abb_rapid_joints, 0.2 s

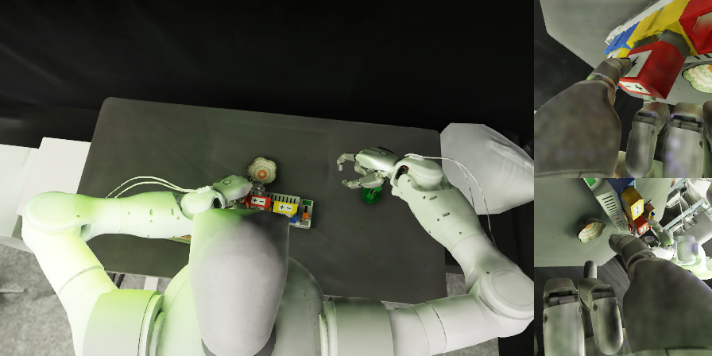R joints 95 -76 -19 94 -78 11 28, 423 -263 190, -10 57 -82, -99 -17 1, 32, tips -51 -70 199, -49 -110 198, -29 -73 101, -9 -77 96, 10 -85 87. L joints 95 -43 -32 114 -76 -17 -27, 361 -20 120, -8 -49 -87, 98 -18 0, 30, tips -45 77 196, -46 117 195, -23 80 98, -2 81 92, 15 86 84. Camera 33 -36 1199, 35 -1 -94, 1 -100 1
T_ROB_R: MoveAbsJ [94.9,-76.4,-18.9,94.1,-77.9,10.8,28.4], vmax, fine, tool0;
T_ROB_R: g_MoveTo 32.5;
T_ROB_R: Set_thumb [-51.3,-69.9,199.4];
T_ROB_R: Set_index [-48.7,-109.5,198.2];
T_ROB_R: Set_middle [-29.0,-73.3,100.8];
T_ROB_R: Set_ring [-9.0,-76.6,96.0];
T_ROB_R: Set_little [10.5,-84.6,87.1];
T_ROB_L: MoveAbsJ [94.6,-42.8,-31.7,114.3,-75.9,-16.9,-26.5], vmax, fine, tool0;
T_ROB_L: g_MoveTo 30.1;
T_ROB_L: Set_thumb [-45.1,77.2,195.6];
T_ROB_L: Set_index [-45.7,117.1,195.5];
T_ROB_L: Set_middle [-23.1,80.1,98.2];
T_ROB_L: Set_ring [-2.3,81.1,92.5];
T_ROB_L: Set_little [14.9,85.8,83.9];

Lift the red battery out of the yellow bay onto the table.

T_ROB_R: g_MoveTo 34.4;
T_ROB_R: Set_thumb [-51.0,-70.6,199.2];
T_ROB_R: Set_index [-48.4,-108.8,198.0];
T_ROB_L: MoveAbsJ [98.1,-45.2,-30.2,117.7,-73.6,-14.1,-27.5], vmax, fine, tool0;
T_ROB_L: g_MoveTo 0.0;
T_ROB_L: Set_thumb [-45.0,77.0,195.6];
T_ROB_L: Set_index [-45.6,116.9,195.4];
